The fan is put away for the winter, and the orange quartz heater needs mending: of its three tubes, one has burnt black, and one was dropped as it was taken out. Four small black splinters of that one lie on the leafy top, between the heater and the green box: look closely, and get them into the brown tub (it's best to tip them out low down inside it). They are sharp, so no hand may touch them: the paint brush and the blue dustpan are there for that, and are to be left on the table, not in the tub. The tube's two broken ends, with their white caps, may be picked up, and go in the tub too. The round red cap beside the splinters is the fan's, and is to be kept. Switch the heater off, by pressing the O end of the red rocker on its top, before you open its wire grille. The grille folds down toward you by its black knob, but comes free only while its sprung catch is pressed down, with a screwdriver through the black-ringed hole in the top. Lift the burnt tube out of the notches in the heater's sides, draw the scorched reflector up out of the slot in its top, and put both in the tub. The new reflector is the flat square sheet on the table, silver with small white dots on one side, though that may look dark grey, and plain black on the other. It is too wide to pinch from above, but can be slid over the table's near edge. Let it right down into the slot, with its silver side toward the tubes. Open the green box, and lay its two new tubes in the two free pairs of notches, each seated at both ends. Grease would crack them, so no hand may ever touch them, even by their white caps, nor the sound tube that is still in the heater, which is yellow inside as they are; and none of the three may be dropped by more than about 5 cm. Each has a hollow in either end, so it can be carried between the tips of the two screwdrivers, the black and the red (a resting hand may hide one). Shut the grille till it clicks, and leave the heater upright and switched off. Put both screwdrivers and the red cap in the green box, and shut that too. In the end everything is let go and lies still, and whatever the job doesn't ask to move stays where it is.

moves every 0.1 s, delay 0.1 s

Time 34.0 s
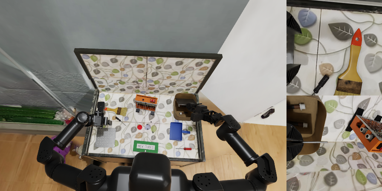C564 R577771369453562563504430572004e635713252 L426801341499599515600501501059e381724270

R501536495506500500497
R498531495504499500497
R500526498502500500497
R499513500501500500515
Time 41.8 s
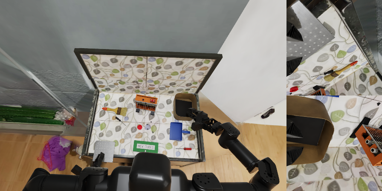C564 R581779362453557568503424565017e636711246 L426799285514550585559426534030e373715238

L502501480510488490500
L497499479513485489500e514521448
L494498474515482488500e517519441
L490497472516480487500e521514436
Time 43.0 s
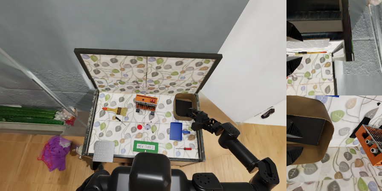C564 R581779362453557568503424565017e636711246 L426805268481508598508401510030e394736198

L498507502504496497500
L498506502504496497500e513508492
L498507503504496497500e514508492
L498508502504496498500
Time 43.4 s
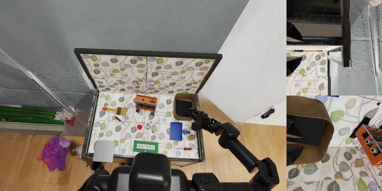C564 R581779362453557568503424565017e636711246 L425808268476504597503400505030e398740196

L498507501504496498500
L498504502503497499500
L498502503
L499500503
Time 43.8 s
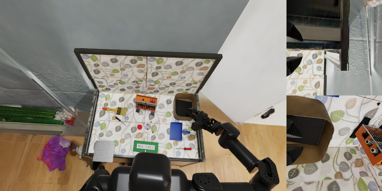C564 R581779362453557568503424565017e636711246 L425811268472501596500400501030e402742194

L499500503
L499500502
L499500502
L499500502
L499500502
L499500502
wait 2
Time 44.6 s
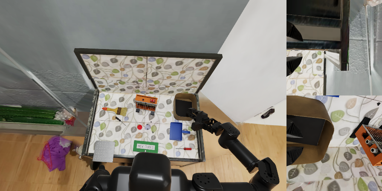C564 R581779362453557568503424565017e636711246 L425811268472501596500400501030e402743194

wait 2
L501500510
L501500520500498499500
L502498525
L502498525
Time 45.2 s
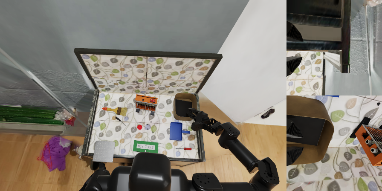C564 R581779362453557568503424565017e636711246 L425811272470501595500400501030e402744195

L502498514501501500470
L502498505501501500470
L501500500500501500479
hold
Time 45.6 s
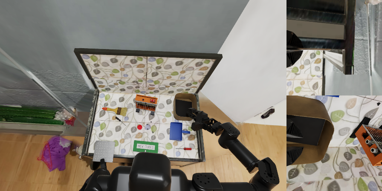C564 R581779362453557568503424565017e636711246 L425811279470500595499400500004e402747197

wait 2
L501489499
L502477499
L509463499
L515456499e499485489
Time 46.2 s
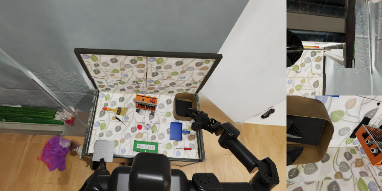C564 R581779362453557568503424565017e636711246 L426804279470500595500400500004e401744197

L516461498e502488488
L513469496
L508483498
L503495499
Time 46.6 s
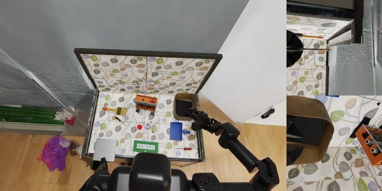C564 R581779362453557568503424565017e636711246 L432790279470500595500400500004e400740194

hold
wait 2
L503495506502505503497
L507491512505509505497
L513486522509515508497
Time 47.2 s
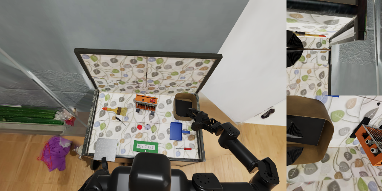C564 R581779362453557568503424565017e636711246 L433788280475498597502400498004e398740196

L518483528511521511497
L519481531512523512497
L519481531513523512497e476493533
L519480532513524512497e477490533
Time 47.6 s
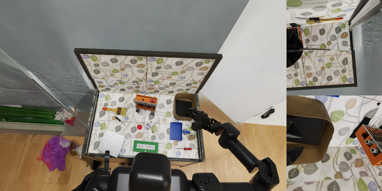C564 R581779362453557568503424565017e636711246 L440781291505481598513403480004e389740209

L516480532513523513497
L517476538513522513497
L519473543512521514497
L519466549513521515497
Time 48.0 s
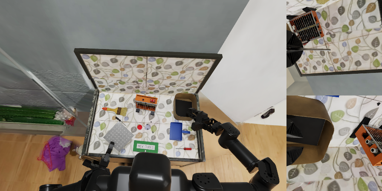C564 R581779362453557568503424565017e636711246 L449773304541469586519411459004e380734225

L520463554513521515497
L521461556514521515497
L521460555514521515497
L522462553514519516497
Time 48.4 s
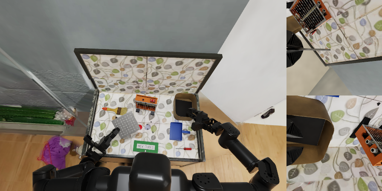C564 R581779362453557568503424565017e636711246 L459761325572469562520423439004e375725242

L523463550513518517497
L521468543512515520497
L519471537511512523497e504507519
L520473534510511524497
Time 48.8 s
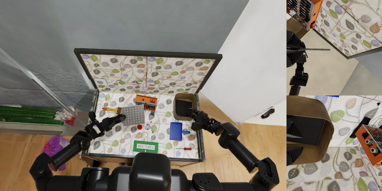C564 R581779362453557568503424565017e636711246 L469751341592485537521439423004e376725251

L521471533511511524497
L522470533511512524497
L524471532510512524497
L527470532510512523497
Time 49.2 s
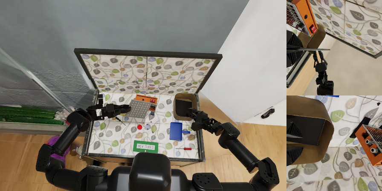C564 R581779362453557568503424565017e636711246 L478744353597518519525458413004e382729266

L528470531510512523497
L529472529510512524497
L529472529510513524497
L529474528509513524497
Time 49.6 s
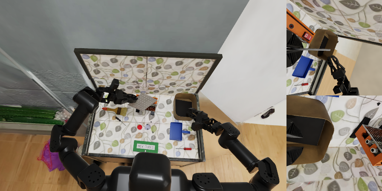C564 R581779362453557568503424565017e636711246 L489736365587549507520479404004e396723291

L528476528508512525497
L525481526508512525497
L522486526507512524497
L515496522505514523497
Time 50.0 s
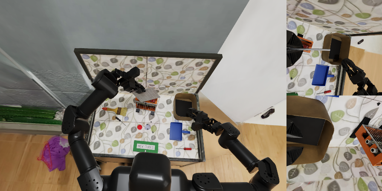C564 R581779362453557568503424565017e636711246 L500729375565576500506495400004e416703309

L509502518504515523497
L505506515503513521497
L504507512502511517497
L502511508501506509497
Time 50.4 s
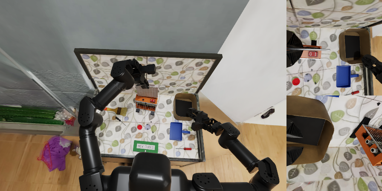C564 R581779362453557568503424565017e636711246 L504730382539592494485499401004e436691314

L501515504
L499511502
L499506500
hold
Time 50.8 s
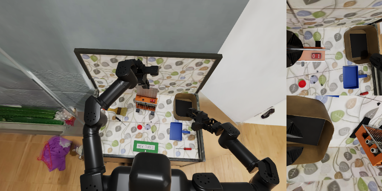C564 R581779362453557568503424565017e636711246 L504734383534594493482499402004e441691315

hold
L501502500
L501503499
L501504499
L501504499
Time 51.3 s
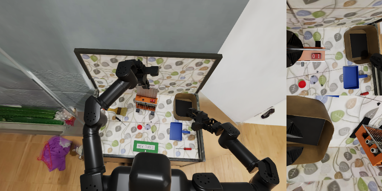C564 R581779362453557568503424565017e636711246 L504735383534594493482500402004e441692315

L501506499
L500507500
L500508500e496497499
L500507499e495496499
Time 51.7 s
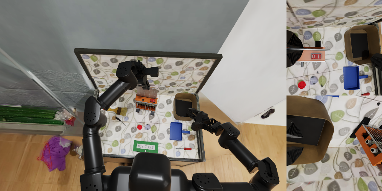C564 R581779362453557568503424565017e636711246 L505737383534594493482499402004e440692315

L498503500
hold
hold
hold
